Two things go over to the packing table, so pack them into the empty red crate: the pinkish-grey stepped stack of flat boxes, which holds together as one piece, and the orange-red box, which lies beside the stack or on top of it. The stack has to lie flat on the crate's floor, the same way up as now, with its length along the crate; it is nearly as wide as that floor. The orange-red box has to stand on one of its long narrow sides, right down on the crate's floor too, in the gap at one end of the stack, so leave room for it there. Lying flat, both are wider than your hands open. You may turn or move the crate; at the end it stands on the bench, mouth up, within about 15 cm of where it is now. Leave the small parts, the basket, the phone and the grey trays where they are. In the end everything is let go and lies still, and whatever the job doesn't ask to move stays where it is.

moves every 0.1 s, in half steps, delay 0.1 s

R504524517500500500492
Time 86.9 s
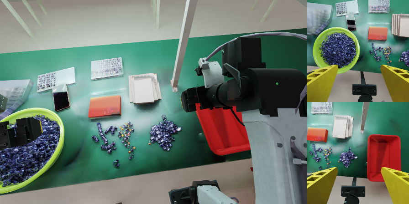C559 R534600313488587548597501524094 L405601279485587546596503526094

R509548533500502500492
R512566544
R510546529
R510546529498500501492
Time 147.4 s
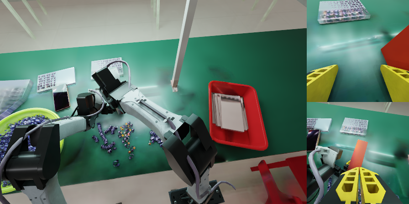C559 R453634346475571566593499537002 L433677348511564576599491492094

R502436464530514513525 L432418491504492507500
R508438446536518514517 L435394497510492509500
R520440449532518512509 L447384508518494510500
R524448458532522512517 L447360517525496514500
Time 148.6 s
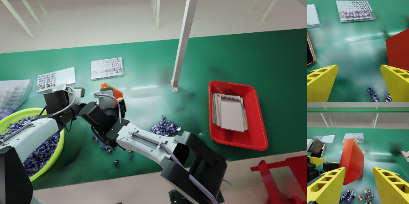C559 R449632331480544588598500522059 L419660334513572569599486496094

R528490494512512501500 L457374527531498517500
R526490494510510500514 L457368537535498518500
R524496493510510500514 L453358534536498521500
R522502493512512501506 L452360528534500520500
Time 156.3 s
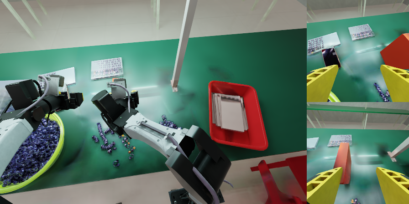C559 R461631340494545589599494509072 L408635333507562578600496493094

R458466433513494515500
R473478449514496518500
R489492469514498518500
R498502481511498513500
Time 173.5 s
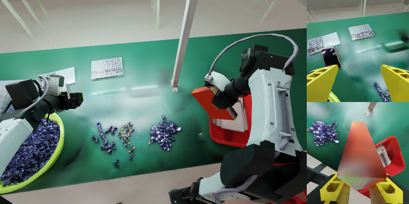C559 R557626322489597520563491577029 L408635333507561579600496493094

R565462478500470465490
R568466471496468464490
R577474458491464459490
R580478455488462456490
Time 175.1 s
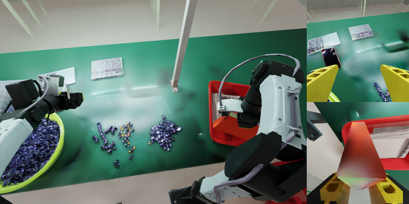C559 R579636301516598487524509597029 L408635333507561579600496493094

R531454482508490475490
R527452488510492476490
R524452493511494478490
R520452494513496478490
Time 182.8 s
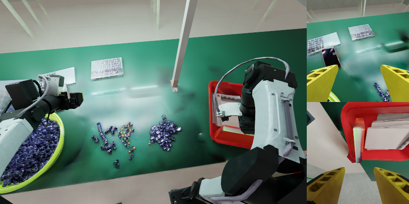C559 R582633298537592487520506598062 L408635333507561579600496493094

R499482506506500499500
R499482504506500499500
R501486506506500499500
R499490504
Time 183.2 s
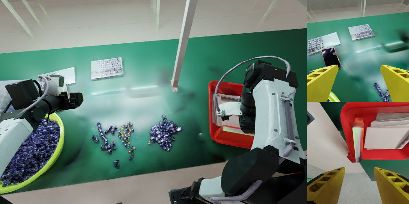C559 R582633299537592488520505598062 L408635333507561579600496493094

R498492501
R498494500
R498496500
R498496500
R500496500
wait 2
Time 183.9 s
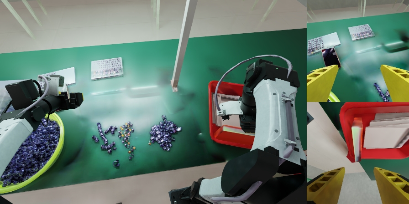C559 R582632299537592489520504598062 L408635333507561579600496493094

hold
hold
hold
hold
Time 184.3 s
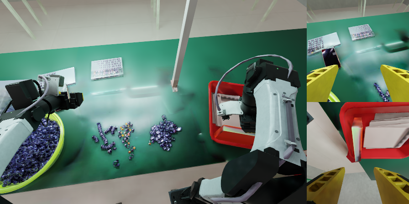C559 R582631299537592489520503598062 L408635333507561579600496493094

hold
hold
hold
hold
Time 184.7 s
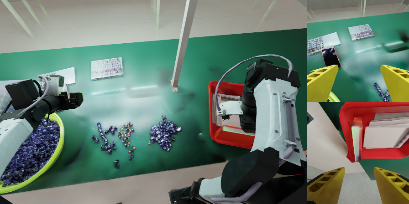C559 R582631299537592489520503598062 L408635333507561579600496493094

hold
hold
hold
hold
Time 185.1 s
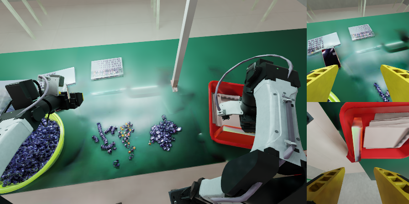C559 R582631299537592489520503598062 L408635333507561579600496493094

done
